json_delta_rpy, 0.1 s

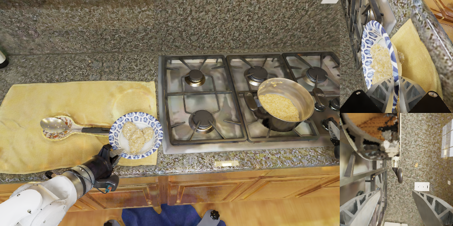R 497 -631 134, 99 8 -7, 7 0 100, 46. L 472 111 76, 62 -49 -61, -48 38 -79, 7. Camera 171 -8 770, 54 -7 -84, -10 -99 2

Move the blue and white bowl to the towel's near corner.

{"left": {"position": {"x": -2.1, "y": -0.1, "z": -3.1}, "rotation": {"roll": 0.0, "pitch": 0.2, "yaw": -0.2}, "grip": 0.00}}
